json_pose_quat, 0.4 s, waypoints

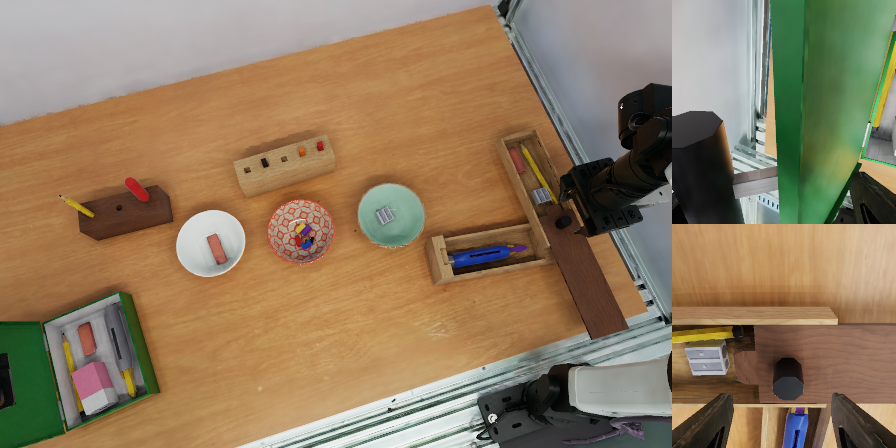R 260 -438 106, 0 0 -100, -100 3 0, 53. L 241 459 166, -10 38 -92, 10 -91 -39, 70. Camera 153 -3 759, 29 -9 -95, -29 -96 0
{"right": {"position": [0.260, -0.438, 0.106], "rotation": [0.000, -0.697, 0.718, -0.001], "gripper": 0.053}, "left": {"position": [0.241, 0.459, 0.166], "rotation": [0.198, -0.978, -0.059, 0.038], "gripper": 0.070}}

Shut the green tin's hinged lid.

{"right": {"position": [0.259, -0.438, 0.088], "rotation": [-0.003, -0.698, 0.716, 0.008], "gripper": 0.054}, "left": {"position": [0.251, 0.398, 0.176], "rotation": [0.192, -0.979, -0.071, 0.020]}}
